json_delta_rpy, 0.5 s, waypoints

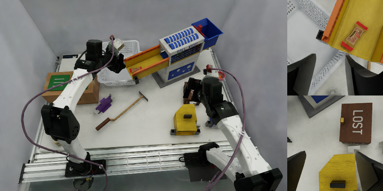R 285 -262 216, 84 0 -54, -12 -97 -20, 84. L 470 96 251, 60 -64 -48, -75 -66 -4, 50. Camera -141 10 932, 51 -3 -86, -7 -100 -1

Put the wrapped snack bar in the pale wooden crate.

{"right": {"position": {"x": 0.1, "y": -0.1, "z": 0.3}}, "left": {"position": {"x": -0.5, "y": -45.3, "z": 21.2}, "rotation": {"roll": -2.8, "pitch": -4.7, "yaw": -7.6}}}
